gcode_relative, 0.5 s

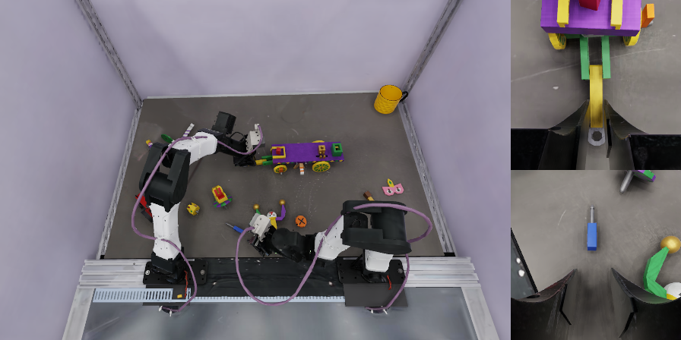R 113 60 25, 46 80 -38, 87 -49 3, 38. L 394 55 35, 7 -77 -63, -100 -9 1, 14. Camera -162 12 954, 49 4 -87, 0 -100 -4

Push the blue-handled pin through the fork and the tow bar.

T1 G91 G1 X-0.4 Y0.3 Z0.1 A-0.2 B0.0 C0.0 S38.1
T2 G91 G1 X0.0 Y0.0 Z0.0 A0.0 B0.0 C0.0 S0.0
